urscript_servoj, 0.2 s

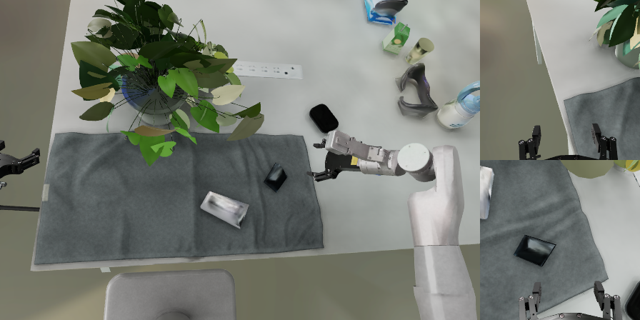R joints 12 56 -5 -84 1 7 75, 443 -368 115, 34 50 -79, 93 -28 22, 70. L joints 4 15 -25 -115 14 56 -53, 458 338 119, 77 -22 -60, -25 -97 4, 70. Camera 147 -1 860, 36 -20 -91, -7 -98 19
servoj([0.2146, 0.9756, -0.0892, -1.4578, 0.0213, 0.1205, 1.3055]) # right
rq_move(0) # right
servoj([0.0760, 0.2534, -0.4401, -2.0086, 0.2430, 0.9797, -0.9335]) # left
rq_move(0) # left

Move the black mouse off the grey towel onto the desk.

servoj([0.3268, 0.9700, -0.1926, -1.4283, -0.0421, 0.0259, 1.3773]) # right
